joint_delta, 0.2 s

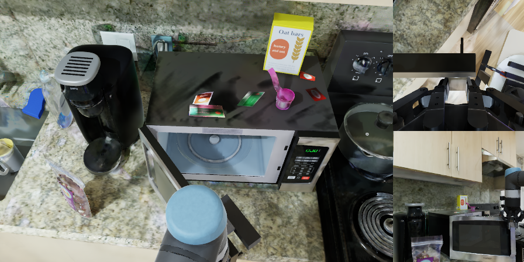R joints -215 -118 116 -94 -95 37, 326 -88 246, 4 -13 -99, -95 -31 0, 24. Camera 141 -5 920, 60 -16 -78, -26 -97 0

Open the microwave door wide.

R612488499531479707476
